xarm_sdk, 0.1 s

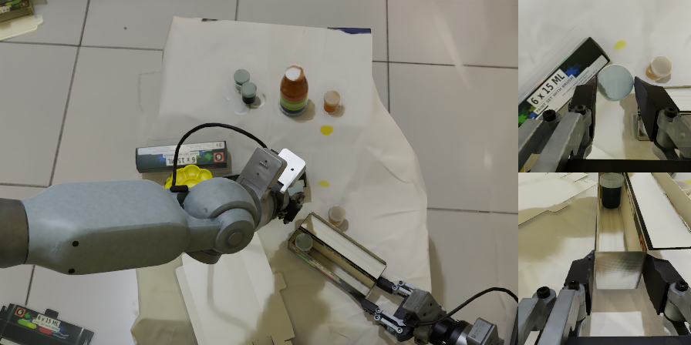R 433 -180 -26, 52 79 -33, 83 -55 -1, 36. L 565 -52 76, 48 -33 -81, -57 -82 -1, 30. Camera 125 -22 1113, 41 3 -91, 7 -100 0
right.set_servo_cartesian([433.1, -179.8, -25.9, -177.9, -71.0, 54.6])
right.set_gripper_position(335)
left.set_servo_cartesian([564.9, -51.8, 75.5, -179.6, -35.9, -35.2])
left.set_gripper_position(277)

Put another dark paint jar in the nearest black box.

right.set_servo_cartesian([433.1, -179.9, -25.7, -177.9, -71.1, 54.6])
right.set_gripper_position(300)
left.set_servo_cartesian([544.3, -65.8, 72.8, -179.4, -36.0, -34.7])
left.set_gripper_position(135)
